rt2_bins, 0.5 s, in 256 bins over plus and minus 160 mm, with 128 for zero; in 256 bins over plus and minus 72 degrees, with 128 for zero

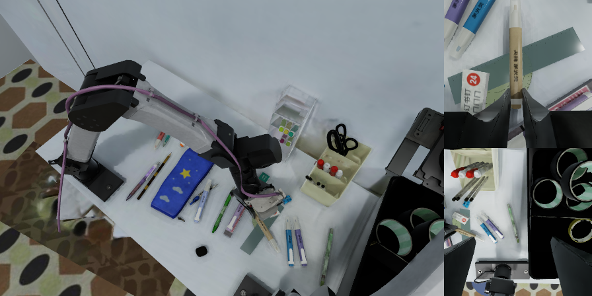R 281 -354 318, 49 -1 -87, 1 -100 1, 87. L 173 -149 25, -33 -69 -64, -90 43 -1, 12. Camera -36 -187 717, 40 28 -87, 58 -82 0

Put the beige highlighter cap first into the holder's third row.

0 128 128 128 128 128 128 0 132 148 168 134 155 169 255
